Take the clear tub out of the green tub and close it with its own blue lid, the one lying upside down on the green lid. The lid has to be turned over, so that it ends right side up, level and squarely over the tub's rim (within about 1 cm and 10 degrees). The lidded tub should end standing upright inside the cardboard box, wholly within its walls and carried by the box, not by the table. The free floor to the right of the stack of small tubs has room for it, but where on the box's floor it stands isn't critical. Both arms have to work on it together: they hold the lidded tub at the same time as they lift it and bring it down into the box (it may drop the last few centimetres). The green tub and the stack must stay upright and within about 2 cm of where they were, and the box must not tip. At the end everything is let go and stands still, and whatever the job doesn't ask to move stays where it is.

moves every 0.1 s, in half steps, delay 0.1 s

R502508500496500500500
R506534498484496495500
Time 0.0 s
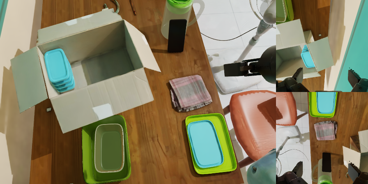C566 R565622323494588547401501486088 L406620304493587548401499487088

R514572495469492492500
R523606488450488492500
R532630474434488497500
R537644459421488506500
R540648443414490520500
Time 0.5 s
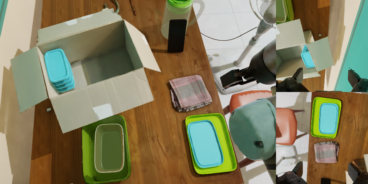C566 R570643319495599513402498479088 L406620304493587548401499487088

R539642431411496536500
R536626424414504552500
R529606428419514566500
R524584440428526577500
R521566457440538582500
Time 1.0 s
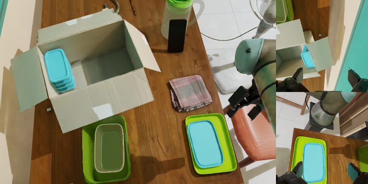C566 R578672303460578451412452496088 L406620304493587548401499487088

R524552478452548583500
R530544496462556577500
R537540511471560568500
R541538519478558557500
R541536521485552543500
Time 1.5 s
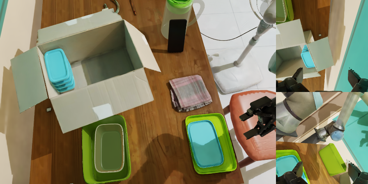C566 R584683300410520461463418544088 L406620304493587548401499487088

R535530517490540531500
R525520510493526518500
R512508505497510508500
R504502502
hold
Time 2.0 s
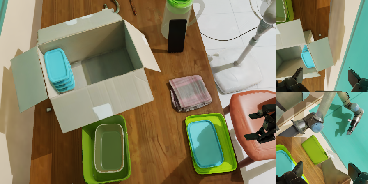C566 R590688303402500483490417555088 L406620304493587548401499487088

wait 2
L502500504
L507504513498506500500
L516508527496514500500
L529512542492522499500
L542516557490528499500
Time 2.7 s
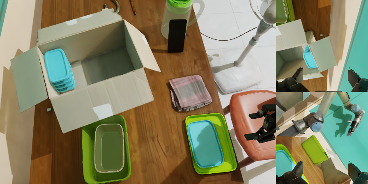C566 R590688303402500483490417555088 L408621307496588547400499492088

L557524570488532499500
L572532581488538499500
L592542593486542501500
L613552598486548503500
L639562600484550505500
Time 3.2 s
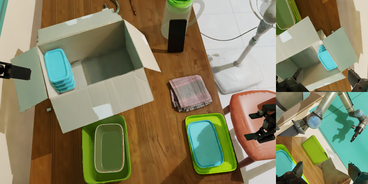C566 R590688303402500483490417555088 L424628324508592537402500521088

L664574594483554507500
L688586586483554509500
L709596571483556509500
L727606553485556511500
L741614529485558513500
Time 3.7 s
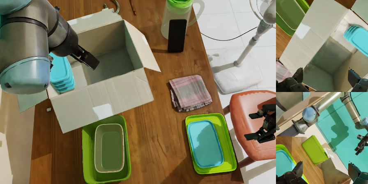C566 R590688303402500483490417555088 L465647344515597519420500560088

L746620504487556513500
L746622480489554513500
L738624457491552513500
L725622436493548516500
L704616423495544514500
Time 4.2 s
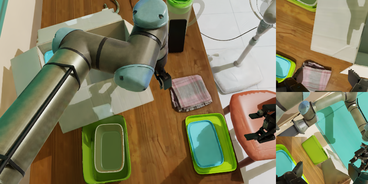C566 R590688303402500483490417555088 L520675341509599504453501588088

L679608415497540512500
L650596417497534510500
L620578424497528510500
L587558440497520508500
L551536462500512504500
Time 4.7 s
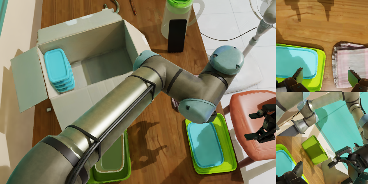C566 R590688303402500483490417555088 L556697323501600500479500598088

L521516483
L506504496
hold
hold
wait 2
R500500500508500503500 L500512500500500500460
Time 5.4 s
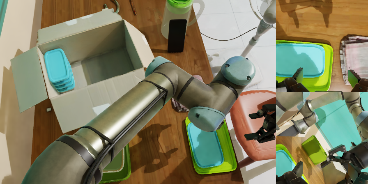C566 R590688303402500483490417555088 L561700319500600500483500598088

R500500500518500503500 L502524500500502500460
R500500500524500504500 L502534500500502500460
R500500500526500504500 L502534500500502500460
R500500500526500504500 L502534500500500500462
R500500500526500504500 L502534498500500500471
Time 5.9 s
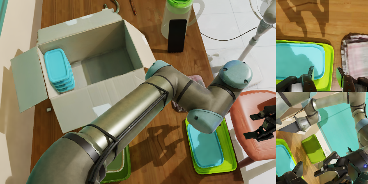C566 R590688303402500482493410542088 L561705319500600500483500599041

R500500500524500504500 L502534498500500500483
R500498500520500503500 L502528498
R500498500518500503500 L502524500
R500498500516500503500 L500522500
R500500500516500503500 L500524500
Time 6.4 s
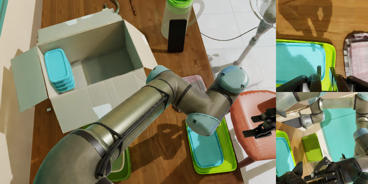C566 R590688303402500482495404527088 L562711319500600500484500599018

R500500500514500503500 L500522498498502500500
R500500500514500503500 L500520498
R500500500512500503500 L500516498
R500500500510502501500 L500516500
R500500500510502501500 L500514500
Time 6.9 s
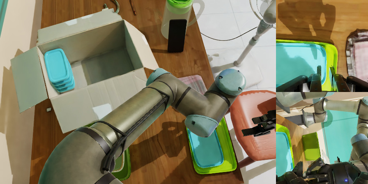C566 R590688303402500482498401516088 L562716319500600500484500599018

R500500500510500501500 L500514500
R500498500508500501500 L498512500
R500498500506500500500 L498512500
R500500500506500500500 L498510500
R500500500508500503500 L500510500
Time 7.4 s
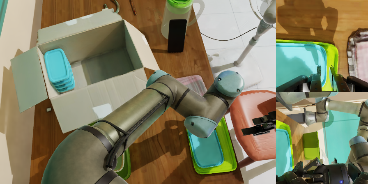C566 R590688303402500483498401510088 L562718319500600500484501599018

R500500500506500500500 L500508500
L500508500
R500500502504500500500 L500508500
L500508500
R498498500506500502500 L498508498
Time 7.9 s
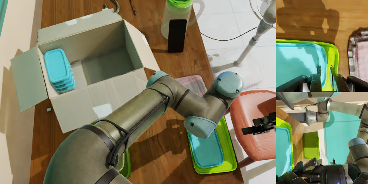C566 R590688303402500483499400506088 L562720319500600500484501599018

L498506498
R500500500506500500500 L498506498
L500506500
R500500500506500500500 L500508500
L500508500
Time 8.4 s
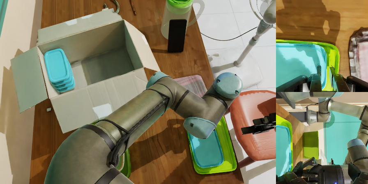C566 R590688303402500483500400503088 L562721319500600500484501599018

R500500500506500500500 L500508500
L500506498
hold
hold
hold
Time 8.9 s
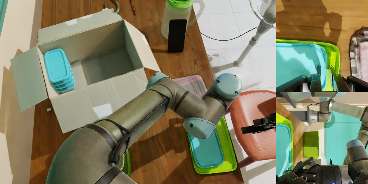C566 R590688303402500483500400501088 L562722319500600499484501599018

hold
L500502500
L500504500
L500506500
L500506500
L500506500
L500506500
L500506500
L500506500
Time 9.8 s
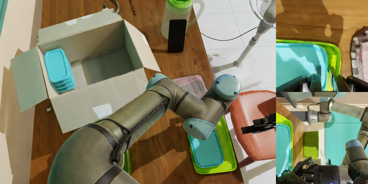C566 R590688303402500483500400500088 L562723319500600499484501599018

L500506500
L500506500
L498506500
L500500500
hold
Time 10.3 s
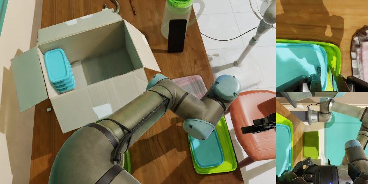C566 R590688303402500483500400500088 L562724319501600500484500599018

L500498500
hold
hold
L500498500500500500482
L500498500500500500482
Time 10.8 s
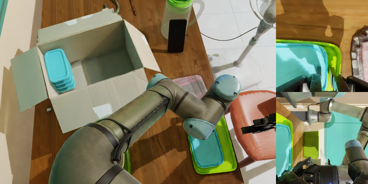C566 R590688303402500483500400500088 L562724319500600499484501599018

L500500500500500500482
hold
hold
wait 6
L500478500
L502456500
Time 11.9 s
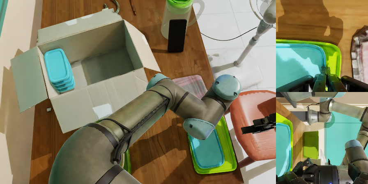C566 R590688303402500483500400500088 L562724319500600499484501599002

L512420505
L523404510
L533390512502498500498
L535388513
L537400513
